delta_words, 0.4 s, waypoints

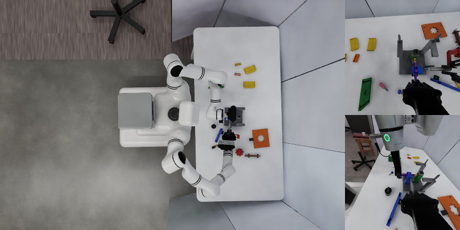R 373 1929 -50, 18 69 70, 98 -21 -4, 13. L 331 1952 50, 27 96 0, -2 0 -100, 6. Camera 2007, 0 100 3, 100 0 0

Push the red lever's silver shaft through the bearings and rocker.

R left 2 down 1 away 12 tipaway 0 close 13 L right 0 tipaway 0 close 6
